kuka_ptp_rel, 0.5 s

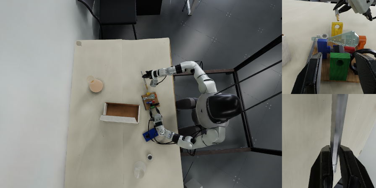R joints -22 -66 25 12 -30 9 24, 356 -327 43, 78 -11 -61, 62 12 77, 10. L joints -45 19 -46 38 -36 -17 -39, 315 -77 48, 19 -98 -10, -98 -19 1, 38. Camera 417 89 1143, -2 -25 -97, -100 10 0

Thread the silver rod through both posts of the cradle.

R: GRIP(0.0)
L: PTP_REL {A1 -1.46, A2 -3.86, A3 0.07, A4 7.94, A5 0.81, A6 -4.14, A7 -1.42}
L: GRIP(38.4)
